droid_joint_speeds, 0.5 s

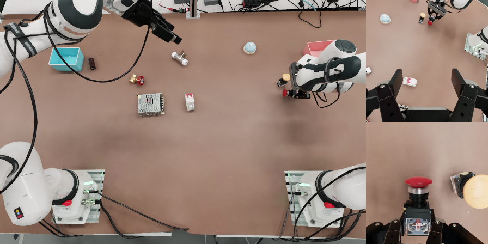R joints 18 10 -14 -148 9 158 -93, 441 -503 44, -1 3 -100, 100 -2 -1, 36. L joints -63 -9 26 -115 -42 129 47, 437 67 471, 0 -70 -71, -89 -32 32, 75. Camera -44 27 1030, 33 3 -95, 0 -100 -3

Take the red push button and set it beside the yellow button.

[-0.06, 0.05, 0.06, 0.01, 0.08, 0.05, -0.07, 1.00, 0.00, 0.00, 0.00, 0.00, 0.00, 0.00, 0.00, 0.15]
